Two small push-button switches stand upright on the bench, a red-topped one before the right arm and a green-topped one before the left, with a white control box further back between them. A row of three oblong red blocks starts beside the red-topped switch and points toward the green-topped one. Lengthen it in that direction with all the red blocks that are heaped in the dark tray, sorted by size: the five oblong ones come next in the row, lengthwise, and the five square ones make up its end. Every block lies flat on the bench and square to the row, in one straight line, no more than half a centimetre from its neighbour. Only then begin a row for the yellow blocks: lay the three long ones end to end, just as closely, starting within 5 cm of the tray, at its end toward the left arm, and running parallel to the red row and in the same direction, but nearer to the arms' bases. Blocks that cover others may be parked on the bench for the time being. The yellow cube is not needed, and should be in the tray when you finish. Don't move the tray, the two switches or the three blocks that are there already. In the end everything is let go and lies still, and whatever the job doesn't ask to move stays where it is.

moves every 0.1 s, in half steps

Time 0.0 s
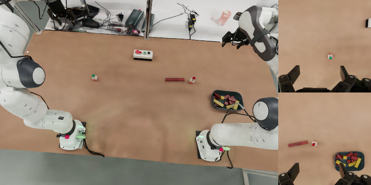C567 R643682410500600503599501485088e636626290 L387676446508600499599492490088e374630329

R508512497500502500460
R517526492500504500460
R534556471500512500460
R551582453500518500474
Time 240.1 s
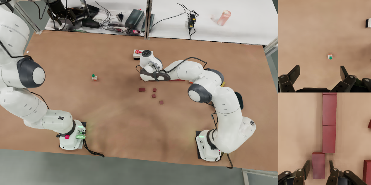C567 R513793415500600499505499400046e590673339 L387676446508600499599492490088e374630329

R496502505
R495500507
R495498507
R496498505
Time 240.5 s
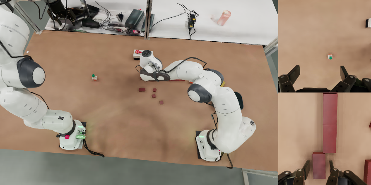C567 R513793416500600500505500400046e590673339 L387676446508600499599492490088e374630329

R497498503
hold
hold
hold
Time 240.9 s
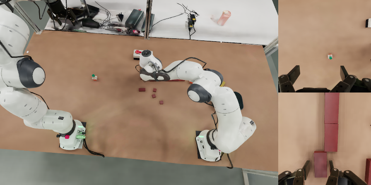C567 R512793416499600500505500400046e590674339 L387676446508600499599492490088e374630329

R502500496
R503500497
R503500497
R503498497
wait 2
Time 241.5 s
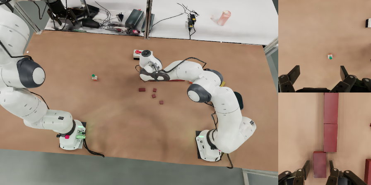C567 R512793416500600500505500400046e590674339 L387676446508600499599492490088e374630329

hold
R500498500500500500460
R500498500500500500460
R500498500500500500460
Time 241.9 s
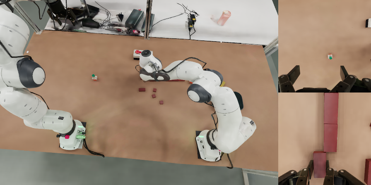C567 R512793416500600500505500400029e590674339 L387676446508600499599492490088e374630329

R501500498500500500469
R501500498500500500473
R501500498500500500473
R501500498500500500473
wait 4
R495496491
R487494485
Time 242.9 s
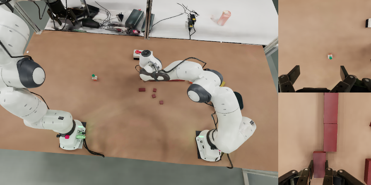C567 R512793415500600500505500400027e589674339 L387676446508600499599492490088e374630329

R478488475500504500490
R474484469500508500490
R477484472500508500490
R484482478
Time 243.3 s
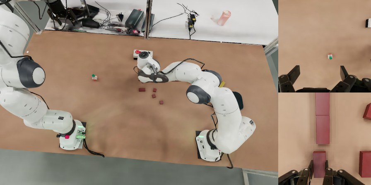C567 R508793412500600500503500400027e588674338 L387676446508600499599492490088e374630329

R494482489
R502484495
R507486499
R507486499
R507488499
R508488497
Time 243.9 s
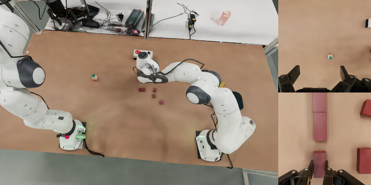C567 R507792411500600500502500400027e587673337 L387676446508600499599492490088e374630329

R508488497
R506490496
R504496495
R505500493
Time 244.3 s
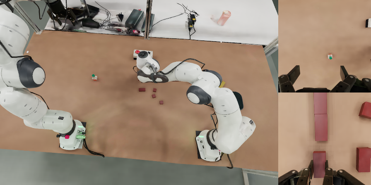C567 R507790411500600500502500400027e588673337 L387676446508600499599492490088e374630329

R503504493
R502504495
hold
hold
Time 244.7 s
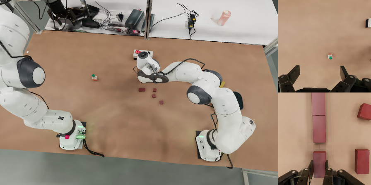C567 R508791410501600500502500400027e588672337 L387676446508600499599492490088e374630329

hold
R497498503
R497500503
hold
hold
R496502500
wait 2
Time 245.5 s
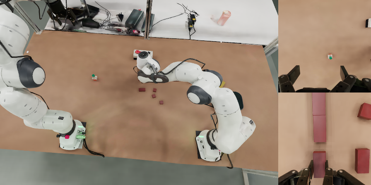C567 R508791411500600500502500400027e588672337 L387676446508600499599492490088e374630329

hold
hold
R503502499
R506504501
R515506500
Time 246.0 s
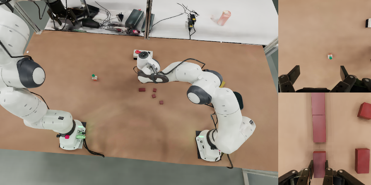C567 R508791411500600500501500400027e588672337 L387676446508600499599492490088e374630329

R522506501
R523504502
R522500499
R516498498
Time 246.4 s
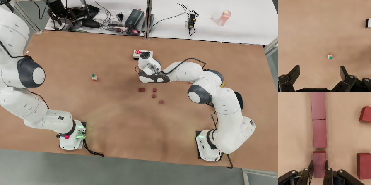C567 R511793411500600500500500400027e589671337 L387676446508600499599492490088e374630329

R512496497
R508494497
R508494497
R507494499
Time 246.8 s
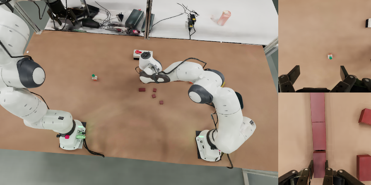C567 R512793411500600500500500400027e589671337 L387676446508600499599492490088e374630329

R507494499
R506496501
R506496501
R504496500
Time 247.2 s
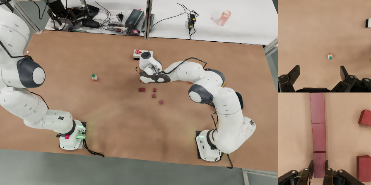C567 R512793411500600500500500400027e590670337 L387676446508600499599492490088e374630329

R504496500
R503496499
R503496499
hold
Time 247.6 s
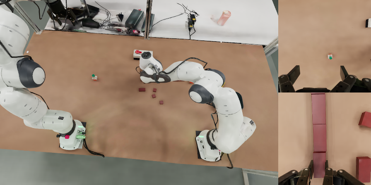C567 R513792411500600500502500400027e590670337 L387676446508600499599492490088e374630329

hold
hold
hold
hold
R497500501500500500520 L512510497500502500460
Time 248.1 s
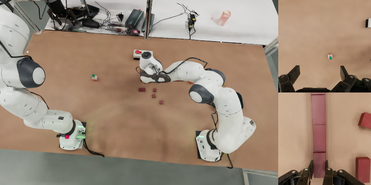C567 R513792411500600500502500400027e590669337 L387676446508600499599492490087e374630329

R497500501500500500520 L525518493500504500460
R501484498500500500520 L552542481500508500460
R504468495500500500514 L575562469502514501476
R520442489500502500492 L602588451502522501491
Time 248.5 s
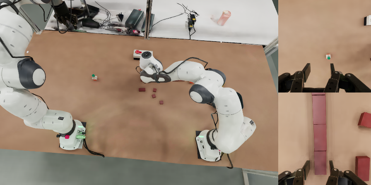C567 R513790411499600500502500400047e591668336 L394682444508600498599492485047e375630328

R535422485500502500491 L618602434504528502500
R582424473499502497491 L623610423504536502500
R623434462499504497500 L624614417505540502500
R663454447497506497500 L619614417505546502500
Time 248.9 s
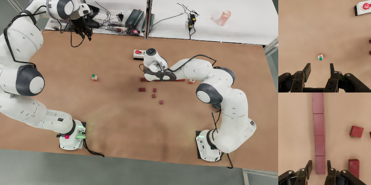C567 R522780410499600500500500400037e597658332 L414698436507600497595492469046e378628322

R686470440498506499500 L616614420505548502500
R695480433498508499500 L614612424505552502500
R695484428500508500500 L614610425507554503500
R692484427500508500500 L615610428507556503500
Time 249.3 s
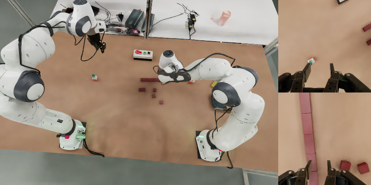C567 R551779402500600499496499400037e609644325 L434715425506600496584493446046e380627319

R686482429502508501500 L614608430507556503500
R683480432503508499500 L614610434507558505500
R679478436503508499500 L615612441507558505500
R675478439502510501500 L620616446507560505500
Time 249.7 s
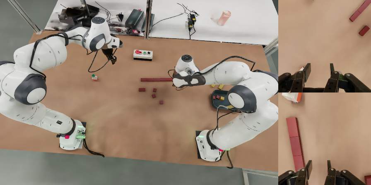C567 R580778393500600498491498400037e620635314 L452731413504600497566495425046e384628320

R674478443504510502500 L623620449505560504500
R673478445504508502500 L627620449505558504500
R674476447504508500500 L629620450505556502500
R671476448504508500500 L631618450505554502500
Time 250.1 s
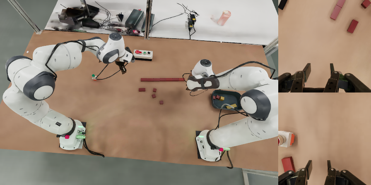C567 R608778384500600498485498401037e629629304 L471748403502600498543497410046e392632327

R670474452504508500500 L631618450504552502500
R669474454504506502500 L633616451504550502500
R670474457504506502500 L637616456502548501500
R668474460504506500500 L638614460502542501500
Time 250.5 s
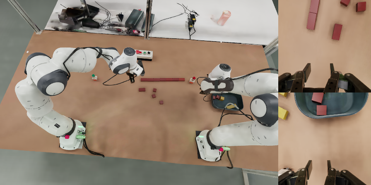C567 R635777375499600497480497402037e636627295 L489765393500600499521499402046e402639335

R665474463504504500500 L636616464502538501500
R644476471505502498500 L617604473500530500500
R624478480504500495500 L599594482501522498500
R597478488504498495500 L571576496503512499500
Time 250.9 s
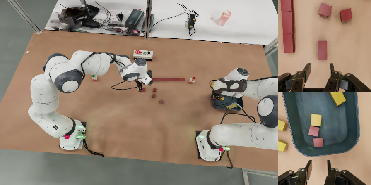C567 R656776369497600498476498403037e640626289 L504780385500600498505498400046e412649343

R576480496502496495500 L554562506503506499500
R556480503502494495500 L534544513
R543480506503494493500 L524532515
R531480509503494493500 L513516515507500499500
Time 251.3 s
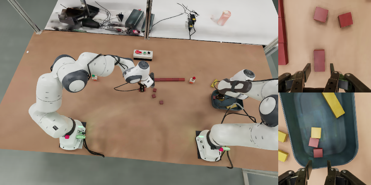C567 R663776367497600499476498403037e641626288 L508787385500600497503497400046e417654345

R523480512502494495500 L506506511507500499500
R519482513502494495500 L505502509506498501500
R516482514502496495500 L504502506
R516482514502496495500 L504502506
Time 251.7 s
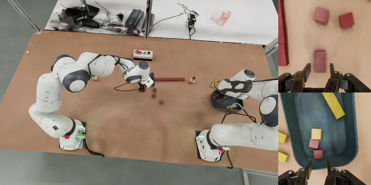C567 R664775366497600499476498403037e641626288 L508787385500600498503498400046e417654346

R516482514502496495500 L504502506
R516482514502496495500 L503502508
R512486512 L504502506
R507490510 L505500504
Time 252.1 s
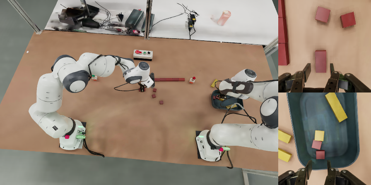C567 R665773368499600501479501402037e641626286 L508787385499600499504499400046e417654345

R504496506 L505500504
L503500503
hold
hold
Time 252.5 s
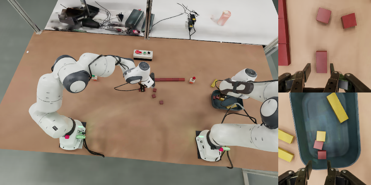C567 R666773368500600501478501402037e641626285 L509787386499600500504500400046e417654345

R499504497
R498504499
R500504500
R499504502
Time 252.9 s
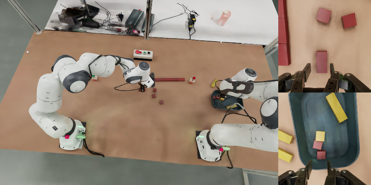C567 R666773368500600500478500402037e641626286 L509787386499600500504500400046e417654345

R499504502
R499504502
R499504502
R499504502
R499504502
R499504502
R499504502
R499504502
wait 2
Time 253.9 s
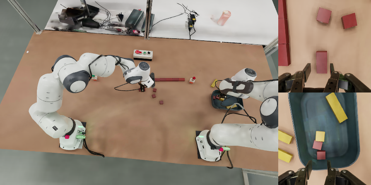C567 R666773368500600500478500402037e641626286 L509787386499600500504500400046e418655345

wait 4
R502504501
R505508502501502503500
R509514504
R513516506
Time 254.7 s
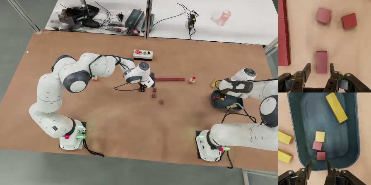C567 R666774368500600499478499402037e642626288 L509787386499600500504500400046e418655345

R513518506504502506500
R513520506505500509500
R511522505505500509500
R509522504505500509500
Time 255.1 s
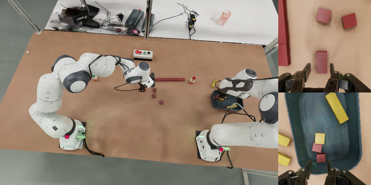C567 R667776368498600499477499403037e642626291 L509787386499600500504500400046e418655345

R507522505506500511500
R507522505506498511500
R507522505507498510500
R508522506507498510500
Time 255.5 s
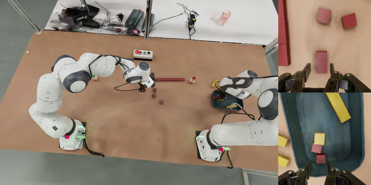C567 R667779368493600500478498403037e643627294 L509787386499600500504500400046e418655345

R507520505505500509500
R507522505505500509500
R507522505505500509500
R507522505506500507500
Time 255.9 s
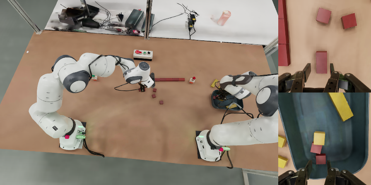C567 R667782368488599500478498403037e643628298 L509787386499600500504500400046e418655345

R507522503506500507500
R507522503506500507500
R507520503507500505500
R507520505507500505500
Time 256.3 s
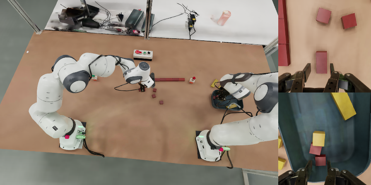C567 R666784368485599501477498403037e643629302 L509787386499600500504500400046e418655345

R507522505507500503500
R505520504505500502500
R505522504
R505522504
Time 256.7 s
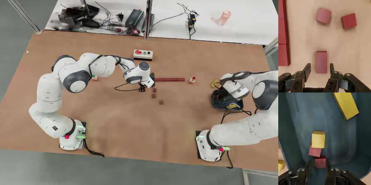C567 R666787368483598502477498403037e643630305 L509787386500600500504500400046e418655345

R504522506
R505522504
R505524504
R505522504
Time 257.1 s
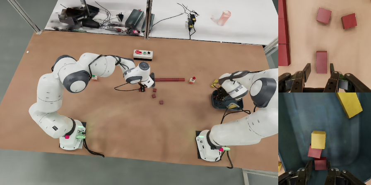C567 R665790369482598502477498403037e642631309 L509787386500600500504500400046e417655345

R505520502
R507518503
R505510498
R502504495
